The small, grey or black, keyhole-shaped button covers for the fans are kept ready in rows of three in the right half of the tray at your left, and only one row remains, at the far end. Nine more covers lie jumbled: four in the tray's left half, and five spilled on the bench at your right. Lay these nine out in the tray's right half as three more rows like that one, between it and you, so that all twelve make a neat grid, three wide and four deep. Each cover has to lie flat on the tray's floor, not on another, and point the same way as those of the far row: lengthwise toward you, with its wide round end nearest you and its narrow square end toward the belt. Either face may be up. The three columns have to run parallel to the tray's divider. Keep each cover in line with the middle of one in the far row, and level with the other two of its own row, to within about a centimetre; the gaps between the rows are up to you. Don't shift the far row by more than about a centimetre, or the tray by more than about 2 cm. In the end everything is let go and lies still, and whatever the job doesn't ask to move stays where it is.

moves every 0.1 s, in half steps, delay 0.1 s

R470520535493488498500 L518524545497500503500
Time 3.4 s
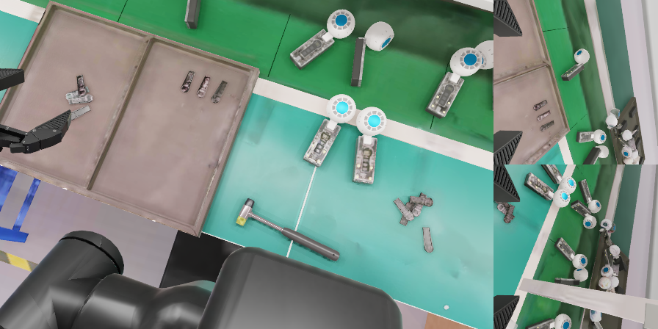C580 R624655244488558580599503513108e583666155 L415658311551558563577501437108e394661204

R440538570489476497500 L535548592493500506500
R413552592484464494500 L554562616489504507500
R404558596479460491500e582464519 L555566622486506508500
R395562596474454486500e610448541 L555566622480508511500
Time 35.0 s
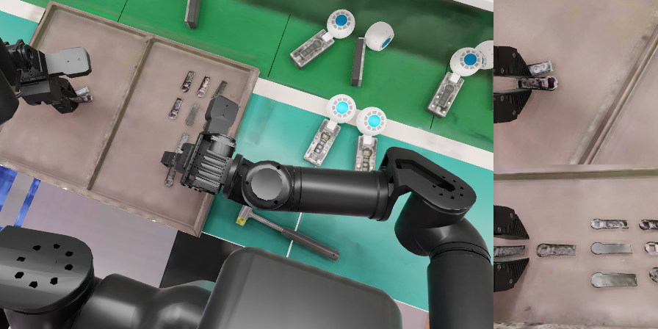C580 R455711287453587516582550472024e566650255 L393714325493599511518512402015e372607250

R501460502 L499456504
R501474502 L500468506
R501490502e499506496 L501486504
Re498508494 L501494502
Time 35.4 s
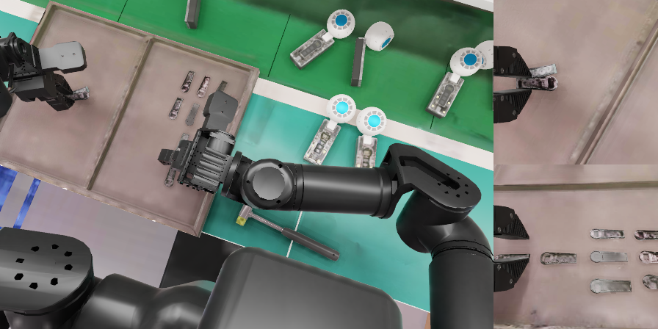C580 R455705287453587517582550472024e567648256 L393709325493599511518512402015e372605249

L499494502
L499494502
L499494502
L499496502
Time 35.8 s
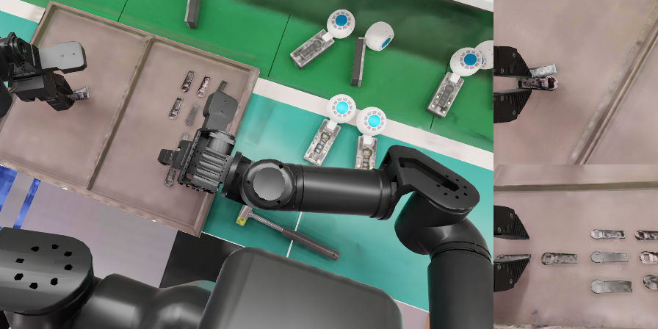C580 R455705287453586516582550472024e567649255 L393708325493599511518512402015e372605249

hold
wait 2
R510484499 L508486498500504500490
R518466499 L517472493499508498490
R559456495 L546466488499536490504
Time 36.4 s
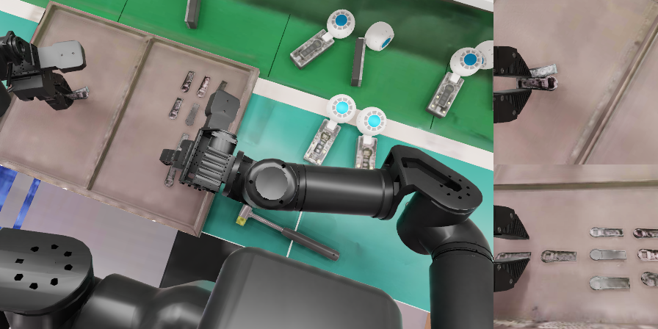C580 R456704287453587516582550472024e569649255 L394706324493599511517512402015e371604248

R596456489 L571468481500560485500
R633472485 L583480476503580487500
R648480481e634498427 L590488472505596486500
R659492482502502499511e636496406 L585496469506600492500
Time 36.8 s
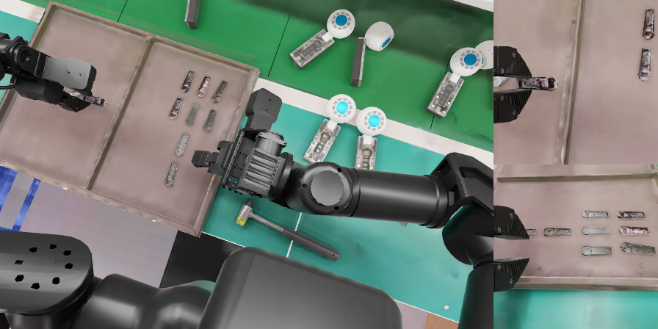C580 R478697284453587516582550472024e588646249 L409700321508599512469514406015e371601245

R656498481502502499511 L578500475507598496500e507510535
R656500479496502486515 L584504473507600502500e512524551
R658500480493502475511 L581506476508600508500
R651494482492500469509e555456450 L590510474503600512500
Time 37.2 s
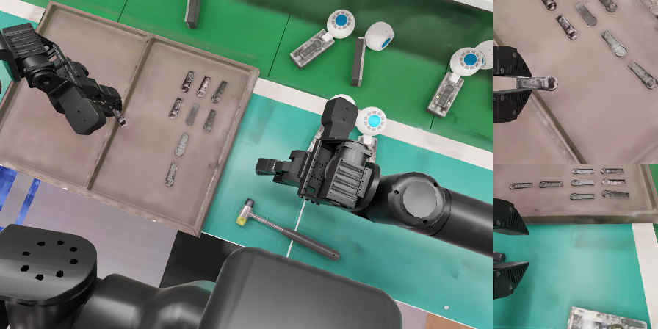C580 R510697280459590515585543471038e611640232 L426700315515598508413517454015e373606253

R654496486490502463505e543460459 L593514475502598516500
R647496485490502463500 L592520480500584516500
R651496484488502464500 L584526482498568517500
R651498484490502472500 L562526485499542511500
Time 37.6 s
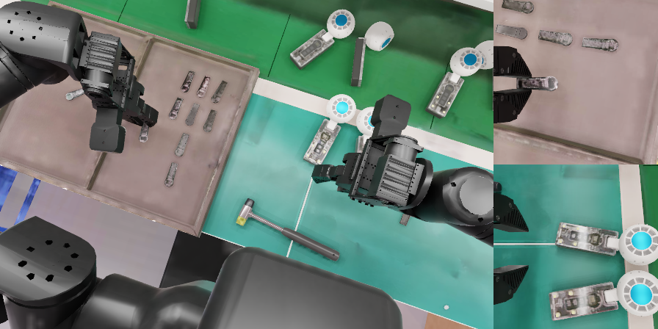C580 R542696275484599507593517469044e621631222 L443704309504600501402504518015e381623268

R654500486492502477500 L542526489498520507500e536550526
R655516483492514486500 L517514493499506504500e517528510
R651530482496528493500 L509508494
R632548481497520497500
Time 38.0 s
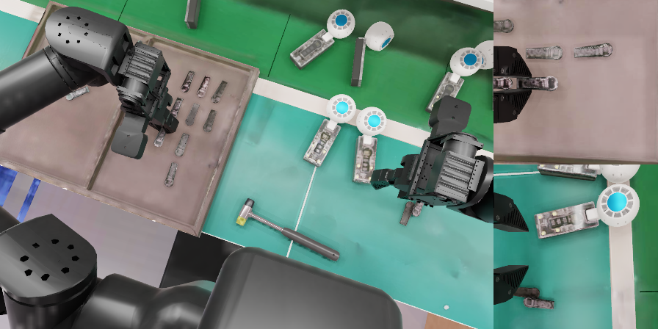C580 R573698272498600502593503462044e628623210 L450708308500600500405500532015e388632275

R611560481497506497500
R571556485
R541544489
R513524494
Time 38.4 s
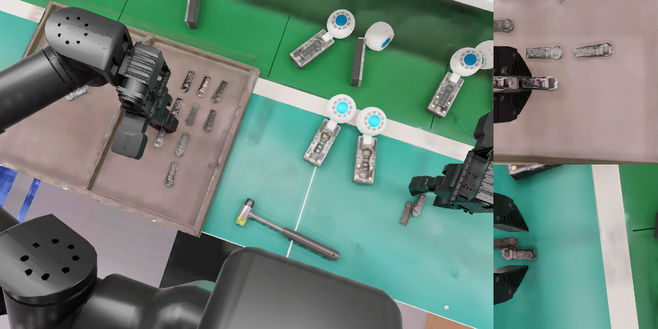C580 R593708270500600501590500457044e630620200 L450708308500600500405500532015e388632274

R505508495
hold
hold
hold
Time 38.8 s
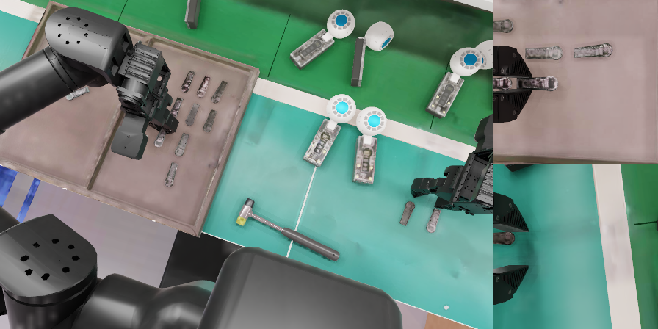C580 R594710269500600501590500457044e630620200 L450708308500600500405500532015e388632274

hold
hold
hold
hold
